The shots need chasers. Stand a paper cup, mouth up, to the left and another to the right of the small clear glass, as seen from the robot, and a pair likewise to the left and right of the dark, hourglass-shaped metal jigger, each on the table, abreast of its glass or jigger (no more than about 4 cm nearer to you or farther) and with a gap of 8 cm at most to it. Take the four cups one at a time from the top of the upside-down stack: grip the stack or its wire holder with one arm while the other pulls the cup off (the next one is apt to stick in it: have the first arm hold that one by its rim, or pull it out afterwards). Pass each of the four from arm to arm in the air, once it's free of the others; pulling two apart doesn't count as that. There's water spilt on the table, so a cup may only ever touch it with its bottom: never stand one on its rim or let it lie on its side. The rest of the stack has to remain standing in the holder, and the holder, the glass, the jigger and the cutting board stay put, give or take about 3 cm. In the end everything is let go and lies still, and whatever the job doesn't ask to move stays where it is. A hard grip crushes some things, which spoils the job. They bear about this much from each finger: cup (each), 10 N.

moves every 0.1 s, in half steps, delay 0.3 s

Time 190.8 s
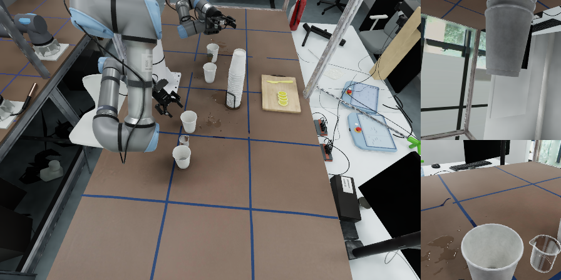C555 R462724451568554451441501419087 L530642520550497414586513549088

R490492501
R494496501
R496498501
hold
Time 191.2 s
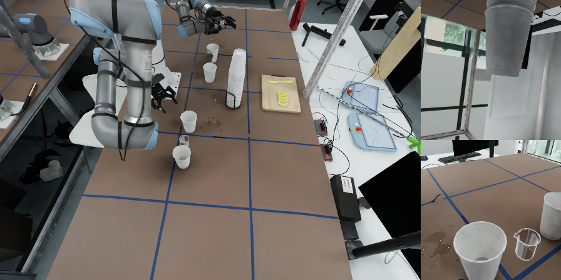C555 R456719452563558449437500422087 L530642520550497414586513549088

hold
hold
hold
hold
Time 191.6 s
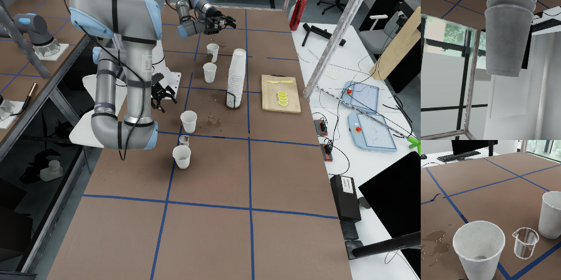C555 R456718452562559449437500423087 L530642520550497414586513549088

hold
hold
hold
hold
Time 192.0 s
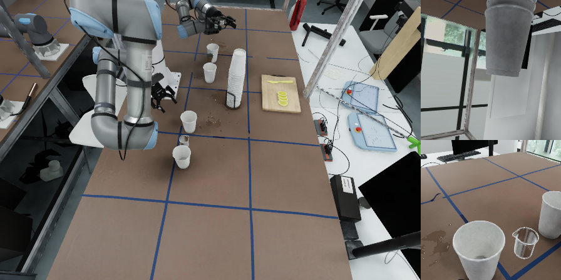C555 R455718452562559449437500423087 L530642520550497414586513549088

hold
hold
hold
hold
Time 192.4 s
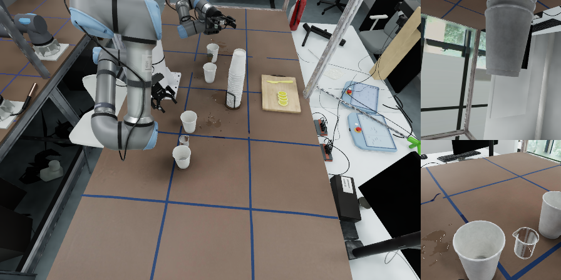C555 R456718452562559449437500423087 L530642520550497414586513549088

hold
hold
hold
hold
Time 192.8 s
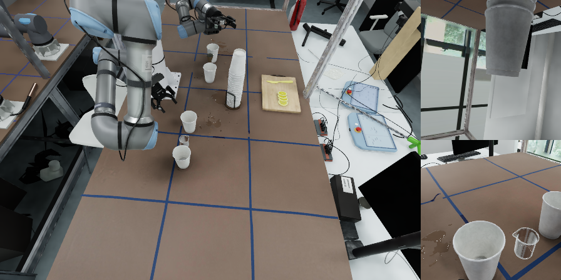C555 R456718452562559449437500423087 L530642520550497414586513549088

done
